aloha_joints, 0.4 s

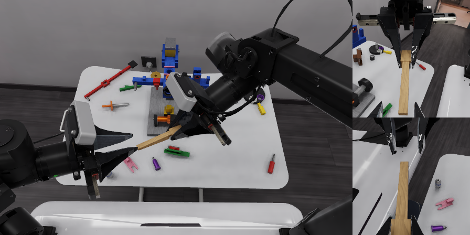R joints 33 97 82 -68 -58 -71, 197 -7 279, -43 75 -51, 90 38 -19, 16. L joints -34 32 23 -5 32 1, 166 80 292, 36 -91 -21, -90 -40 15, 30. Camera 0 -1 700, 48 -2 -88, 1 -100 3
[-0.587, 0.551, 0.394, -0.084, 0.567, 0.024, 0.34, 0.583, 1.698, 1.428, -1.190, -1.008, -1.235, 0.18]

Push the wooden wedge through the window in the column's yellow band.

[-0.291, 0.494, 0.433, -0.355, 0.772, 0.178, 0.35, 0.493, 1.812, 1.631, -1.328, -0.978, -1.308, 0.00]
